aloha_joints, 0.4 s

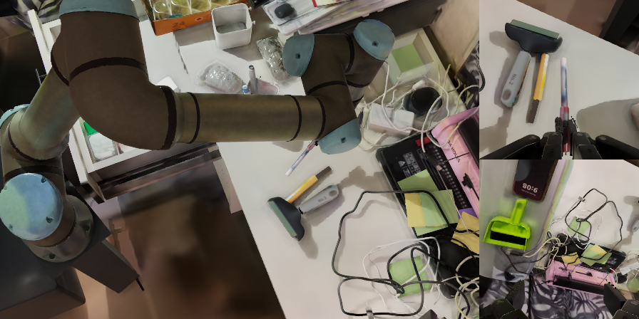R joints 44 -126 110 -95 -70 -41, 378 -368 433, 47 1 -88, 0 100 1, 88. L joints 61 -58 84 -100 -103 -35, 559 75 95, -35 -5 -94, -15 99 0, 8. Camera 115 -175 1371, 21 24 -95, 76 -65 0
[1.059, -1.012, 1.459, -1.740, -1.799, -0.615, 0.09, 0.774, -2.199, 1.918, -1.654, -1.221, -0.715, 1.00]

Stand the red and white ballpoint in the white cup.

[0.985, -1.397, 1.885, -2.230, -1.450, -0.684, 0.00, 0.774, -2.199, 1.918, -1.654, -1.221, -0.715, 1.00]
